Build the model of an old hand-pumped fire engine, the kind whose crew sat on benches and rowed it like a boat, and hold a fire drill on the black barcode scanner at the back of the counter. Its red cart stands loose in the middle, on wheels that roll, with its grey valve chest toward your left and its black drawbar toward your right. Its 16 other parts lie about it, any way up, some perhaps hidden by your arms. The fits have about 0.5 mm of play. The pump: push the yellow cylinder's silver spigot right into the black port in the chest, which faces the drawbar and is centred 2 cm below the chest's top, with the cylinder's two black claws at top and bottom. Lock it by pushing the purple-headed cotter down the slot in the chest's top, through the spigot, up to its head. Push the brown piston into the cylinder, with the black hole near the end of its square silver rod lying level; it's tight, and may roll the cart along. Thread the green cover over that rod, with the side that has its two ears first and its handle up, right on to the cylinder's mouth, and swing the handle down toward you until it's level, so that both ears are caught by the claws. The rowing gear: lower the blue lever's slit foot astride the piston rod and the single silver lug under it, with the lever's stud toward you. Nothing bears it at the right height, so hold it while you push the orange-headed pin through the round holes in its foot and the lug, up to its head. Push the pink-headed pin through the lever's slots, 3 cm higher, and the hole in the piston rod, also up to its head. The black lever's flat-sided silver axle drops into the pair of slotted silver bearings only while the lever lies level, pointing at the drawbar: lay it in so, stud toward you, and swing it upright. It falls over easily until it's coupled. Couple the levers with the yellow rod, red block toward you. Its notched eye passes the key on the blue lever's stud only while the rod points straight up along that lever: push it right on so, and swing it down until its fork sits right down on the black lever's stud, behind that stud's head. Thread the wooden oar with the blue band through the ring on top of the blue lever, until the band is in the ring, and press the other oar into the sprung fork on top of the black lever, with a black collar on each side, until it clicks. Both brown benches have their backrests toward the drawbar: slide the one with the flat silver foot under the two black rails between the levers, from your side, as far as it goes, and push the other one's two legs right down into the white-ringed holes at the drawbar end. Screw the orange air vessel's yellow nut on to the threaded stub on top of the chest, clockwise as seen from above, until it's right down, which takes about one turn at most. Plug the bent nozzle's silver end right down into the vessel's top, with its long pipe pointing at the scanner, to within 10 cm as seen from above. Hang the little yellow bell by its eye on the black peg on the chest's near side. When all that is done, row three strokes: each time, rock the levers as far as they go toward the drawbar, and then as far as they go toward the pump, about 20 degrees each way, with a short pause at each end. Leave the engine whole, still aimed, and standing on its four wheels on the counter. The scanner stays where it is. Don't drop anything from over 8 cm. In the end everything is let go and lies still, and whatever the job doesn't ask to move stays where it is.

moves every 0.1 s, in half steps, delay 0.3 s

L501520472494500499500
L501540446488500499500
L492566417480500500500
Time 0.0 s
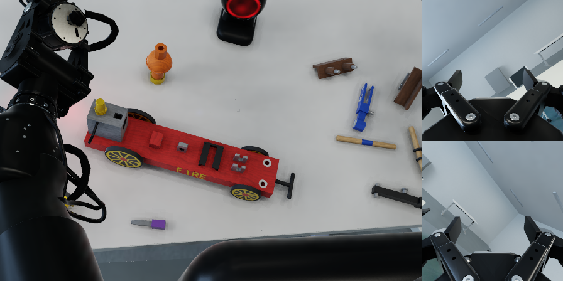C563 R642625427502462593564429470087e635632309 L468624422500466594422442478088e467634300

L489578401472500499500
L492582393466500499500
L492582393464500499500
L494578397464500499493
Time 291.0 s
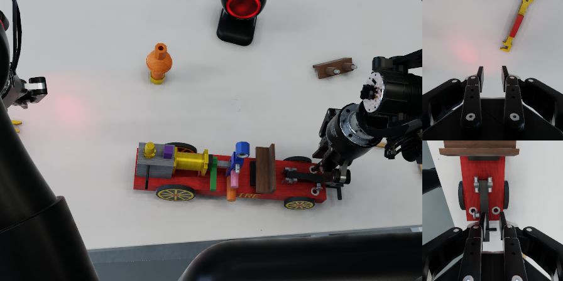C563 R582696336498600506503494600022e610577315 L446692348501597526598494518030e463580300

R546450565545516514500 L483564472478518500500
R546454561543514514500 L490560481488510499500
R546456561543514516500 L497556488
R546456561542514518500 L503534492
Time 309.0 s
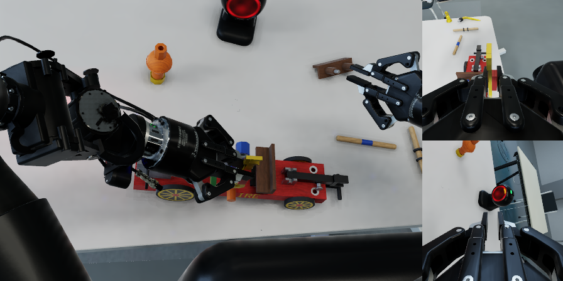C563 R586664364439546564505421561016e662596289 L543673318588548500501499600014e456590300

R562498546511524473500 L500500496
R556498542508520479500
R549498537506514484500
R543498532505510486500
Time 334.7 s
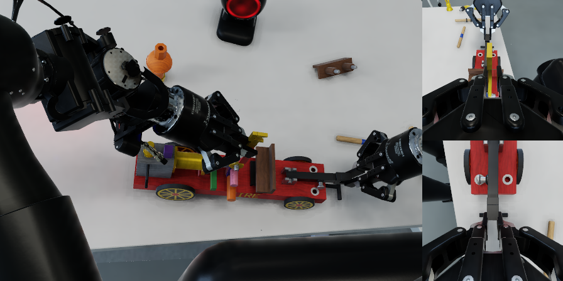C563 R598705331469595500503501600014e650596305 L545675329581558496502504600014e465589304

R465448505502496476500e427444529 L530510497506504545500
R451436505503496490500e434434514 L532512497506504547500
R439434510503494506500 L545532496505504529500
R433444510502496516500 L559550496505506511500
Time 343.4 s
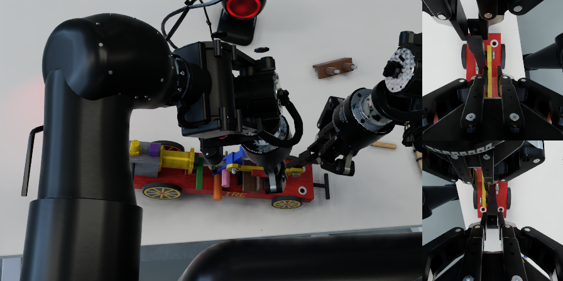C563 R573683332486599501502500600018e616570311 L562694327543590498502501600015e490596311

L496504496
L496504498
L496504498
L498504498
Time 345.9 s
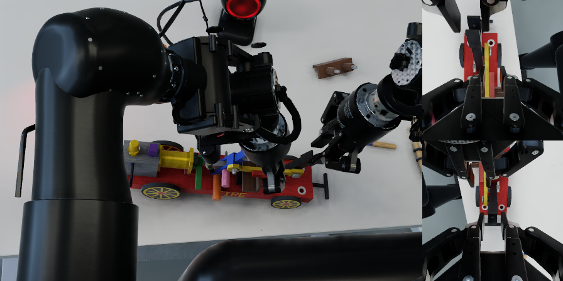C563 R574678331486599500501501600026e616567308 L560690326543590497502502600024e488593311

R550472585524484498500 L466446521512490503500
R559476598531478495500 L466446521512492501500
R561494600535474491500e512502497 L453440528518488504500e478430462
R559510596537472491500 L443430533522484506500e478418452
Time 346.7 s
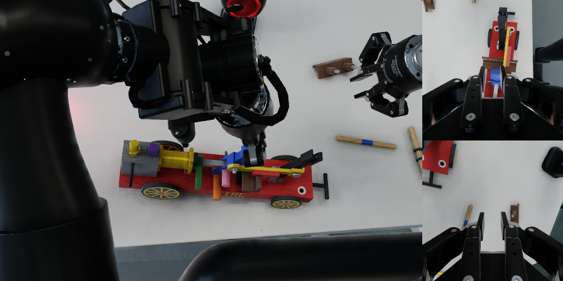C563 R592671362489594531471467590026e622565305 L544669333538591518489485598024e476573300

R545590559532474477500 L393478548534474505500e464474454
R545596557530476477500 L395480548534476505500
R543600552524480478500 L393492546532476503500
R541598550522482478500 L391496546534476501500
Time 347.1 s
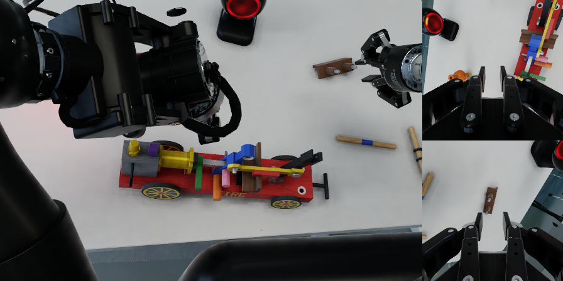C563 R602683379492584554449450570032e621576313 L523661344529585545473462589024e465566291

R532588543516488483500 L388506542530476501500
R523580536509492489500 L388510542528476501500
R511564531505494494500 L387512543528478501500
R504554524 L385516543526478500500
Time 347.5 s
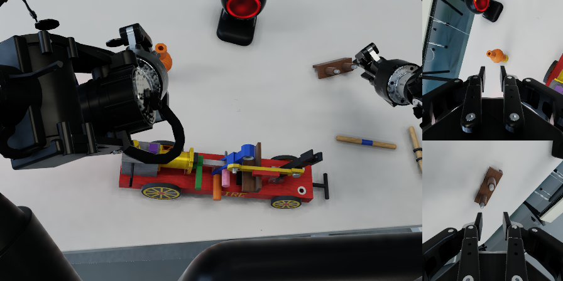C563 R610699391496572569432447551032e618596320 L502658354518570569461441571024e456568286

R501532510 L392522540520482500500
R498514500 L400526535516486500500
R498506498 L417522528512488499500
L432522522508490501500
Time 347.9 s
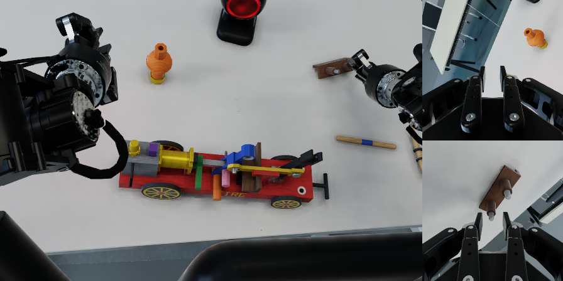C563 R613710398496570571429448547032e616610321 L480660364507554584453428551024e449575285

L463514511504494500500
L484508500
L496502498
hold
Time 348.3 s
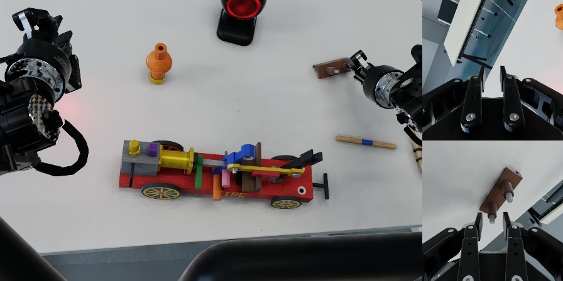C563 R612711398496570571428448547032e616612321 L466663370502547588450424542024e445581286

hold
hold
hold
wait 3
R501510510
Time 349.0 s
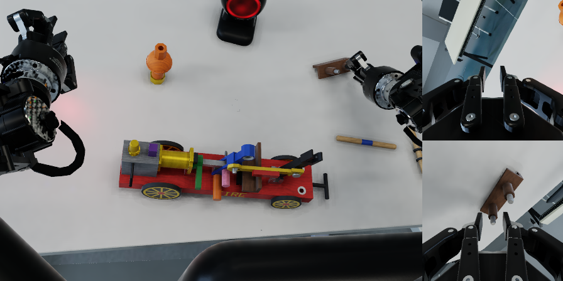C563 R612712398496570571429448547032e616612321 L465664370501547588450424541024e445582286

R500522522
R498526524
R498526520
R498520516
R499516510
R500508504500502500467
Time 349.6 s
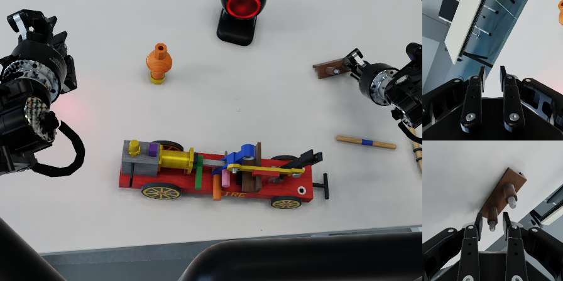C563 R612715402496570571428448547032e615618320 L465664370501547588450424541024e445582286

R500504500500502500467
R500500502500500500480
R500500500500500500485
R502500500500500500485
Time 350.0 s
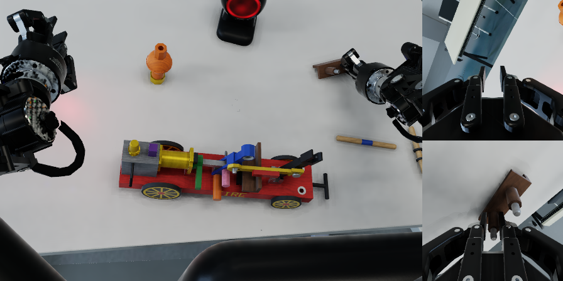C563 R612718404496570571429448547017e614623319 L465664370501547588450424541024e445582286

R502500500500500500485
R500490500
R500480500
R502460504
R503446508
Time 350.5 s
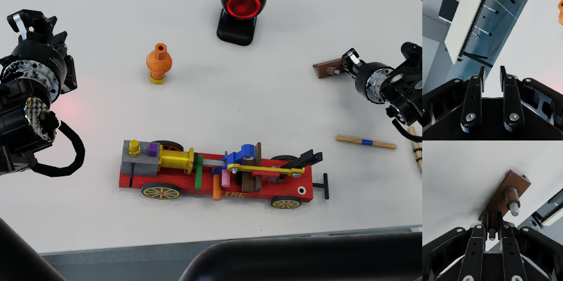C563 R612718404496570571429448547015e614622320 L465664370501547588450424541024e445582286

R503460508
R503480508e512488501
R504494502e512498499
R506498503
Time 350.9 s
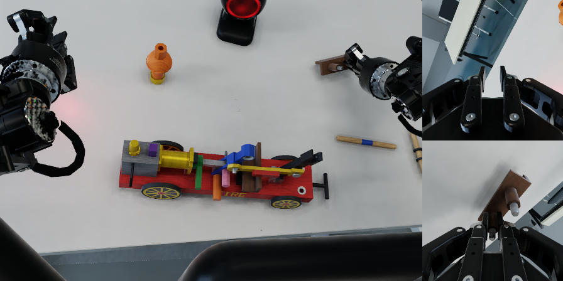C563 R612712403496571571429448548015e615616321 L465664370501547588450424541024e445582286

R506500501
hold
hold
hold
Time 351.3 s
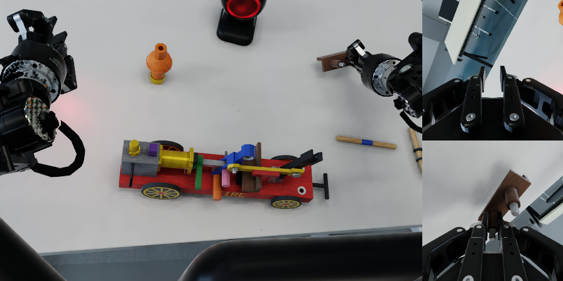C563 R612710404496570571429448547015e616614321 L465664370501547588450424541024e445582286

R492478495500502502490 L524492500497512510500
R483460488497502506490 L548486499492522519500
R454446482494506520490 L572474503489538529500
R436444472491512529490 L584468504488550537500
R427446463486514537490 L580466506490556539500
R429448463484516541490 L578466505492560539500e538454498
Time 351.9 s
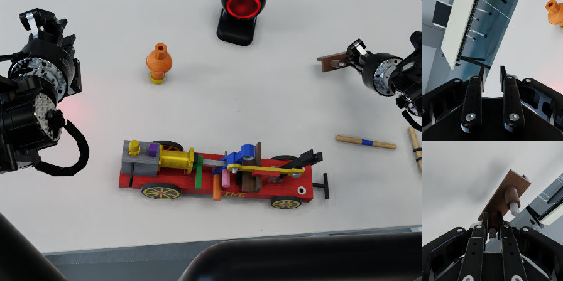C563 R609707401495572569431447550015e617608321 L470663369506552585462422550024e447579286

R433450465480516542490 L570466507496564540500
R433452465478518542490 L568468506498566538500
R437452468476520540490 L564470506501566534500
R437456466474518540490 L564472504503568532500
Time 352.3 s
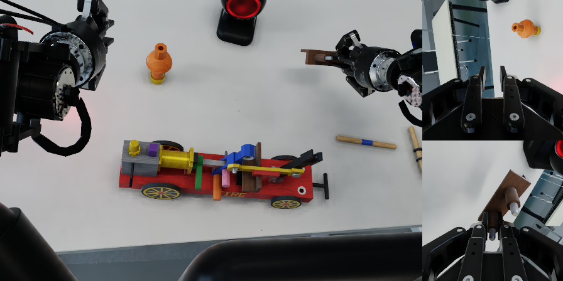C563 R595697393482576562453438563015e621597320 L487659368524563574508423563024e455570286

R439456468472520540490e531486487 L562474504507568529495
R439458468470520539490 L564474504509568527495
R441458468468520537490 L568474502510568523500
R441460464465520535490 L572476503512570519500
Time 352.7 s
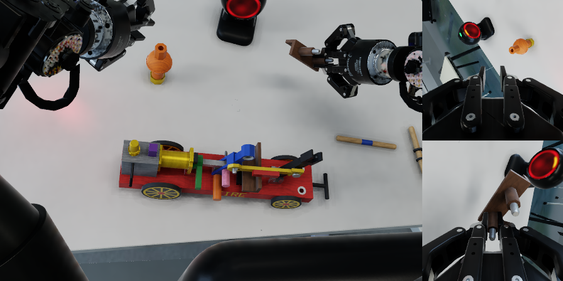C563 R581689385466580550482442579015e625591318 L500655368541571557554430547024e462565288

R435456466465520533490 L572478503513564513500
R437458466465520529490 L570480503511556511500
R433456463465518527490 L566488504509546507500
R431454463465516525490 L564496506510536503500
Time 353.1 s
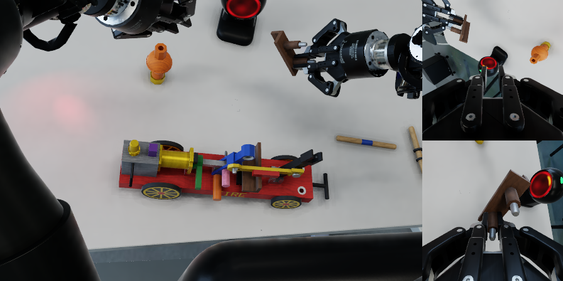C563 R570682378453580538506460591015e629590316 L512650368553574540578438512020e467566292

R433456463468514521490 L550516507506520503500
R433458463472512517490 L541528510502506502500
R443464468479508512490 L522522506
R451470471485504509490 L508508503
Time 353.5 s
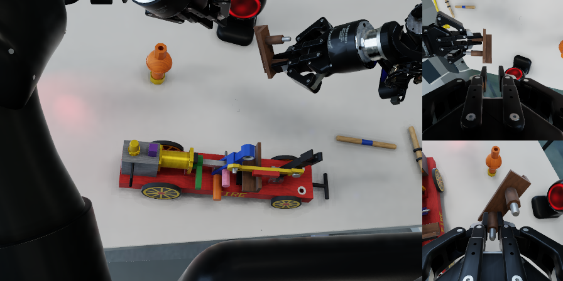C563 R555673370441577523526492596015e629589316 L527647368561575526579443479020e473570298

R471484485494502503490e498504502
R488494495e502508500
hold
hold
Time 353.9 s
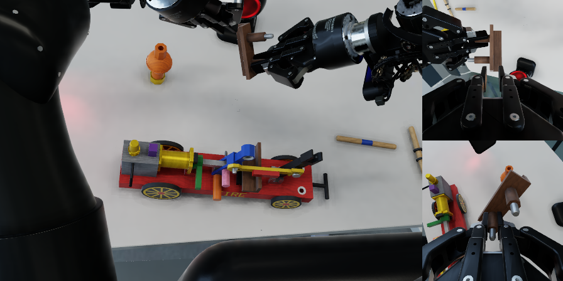C563 R545666364436575516532508594015e627588317 L530651369561575525579443477020e476572301

hold
hold
L512512505500502498500
L521524508
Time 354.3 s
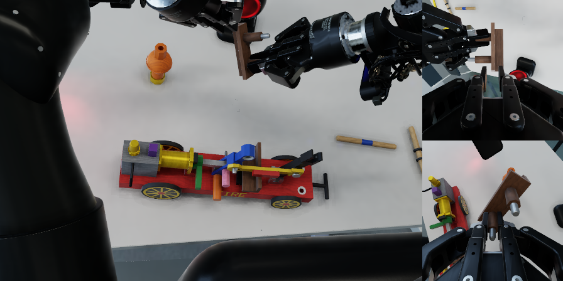C563 R544666364436575516532508594015e627589317 L530650369561575525579443477020e476573301

L526530506
L524528506
L518522506
L514516503
L508508503500500498480
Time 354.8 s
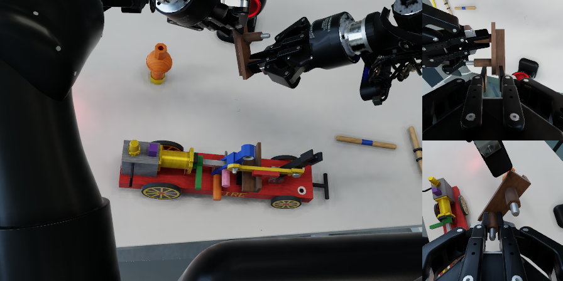C563 R544666364436575516532508594015e627589317 L534655371562575525578443477020e478576303

L502502500500500498480
L500500500500500500490
L502498500500500500494
L500498500500500500494
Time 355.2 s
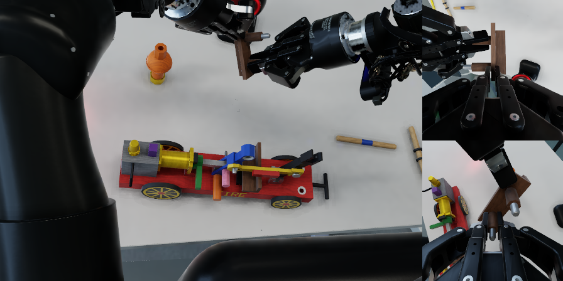C563 R544666364436575516532508594015e627589317 L536657372562574525578443477010e480578305

L500498500500500500494
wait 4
R500500500500500502514
R500500500500500500512
R500500500500500500510
hold
hold
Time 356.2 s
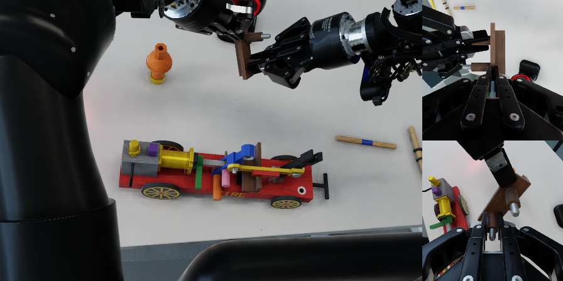C563 R544666364435575516532508594020e627589317 L536658372562574525578442477007e480578305

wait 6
R520480496
R539460494
R573464511513506495500 L502470500495492491494
R598476523525510492500 L504442498490482483494
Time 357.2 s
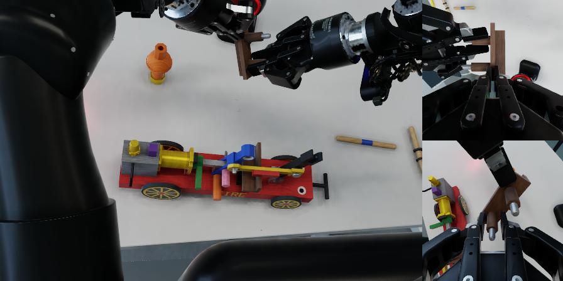C563 R544666364435575516533508594025e627589317 L536657372562574525578442477007e480578305

R610492529533514489500 L502416500486472477494
R611500535540518486500 L502406498483468472494
R606504530542518482500 L507406493479466468494
R600502530542518482500 L511412487477466466494
